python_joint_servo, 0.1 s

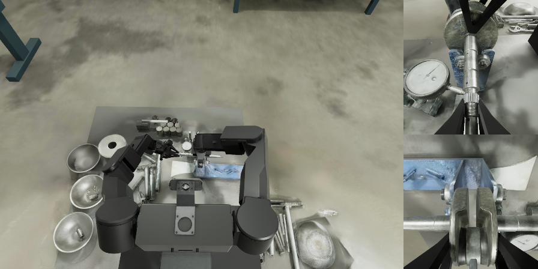R joints -76 10 112 -76 41 60 -19, 477 -43 242, 17 -2 -98, 5 100 -1, 42. L joints 49 -18 -57 35 -11 -67 39, 488 91 210, -4 -88 -47, -100 5 0, 15. Camera -165 -41 1421, 55 0 -84, 1 -100 1
right.servo_j([-1.322, 0.167, 1.950, -1.333, 0.721, 1.055, -0.328])
right.gripper.move(0.042)
left.servo_j([0.858, -0.322, -0.997, 0.613, -0.200, -1.161, 0.684])
left.gripper.move(0.015)

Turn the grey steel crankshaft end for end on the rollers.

right.servo_j([-1.326, 0.171, 1.949, -1.340, 0.721, 1.053, -0.329])
right.gripper.move(0.000)
left.servo_j([0.862, -0.326, -0.984, 0.625, -0.190, -1.175, 0.664])
left.gripper.move(0.000)
